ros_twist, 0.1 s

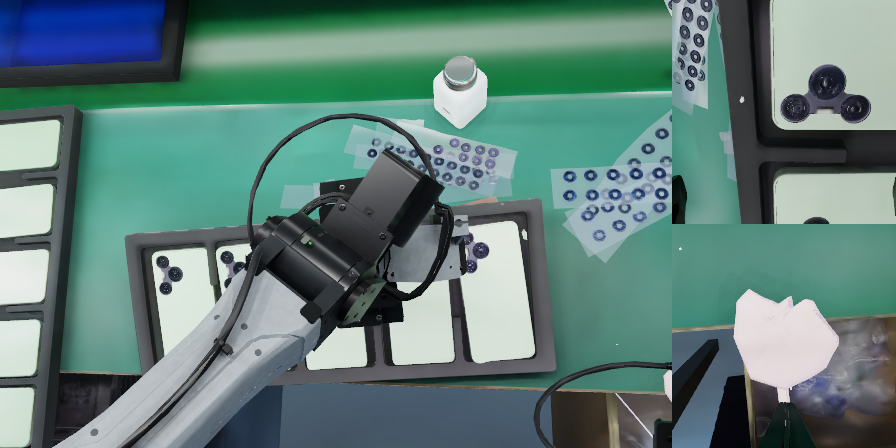R 110 -330 77, 27 -17 -95, -5 -98 17, 0. L 291 -4 117, 35 0 -94, -93 -10 -34, 98. Camera 130 -74 770, 27 15 -95, 3 -99 -15

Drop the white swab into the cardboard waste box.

right_twist: {linear: {x: -0.110, y: -0.236, z: -0.095}, angular: {x: -0.11, y: 0.21, z: -0.60}}
right_gripper: {position: 0.000}
left_twist: {linear: {x: -0.003, y: 0.004, z: 0.002}, angular: {x: 0.00, y: 0.00, z: 0.00}}
left_gripper: {position: 0.098}
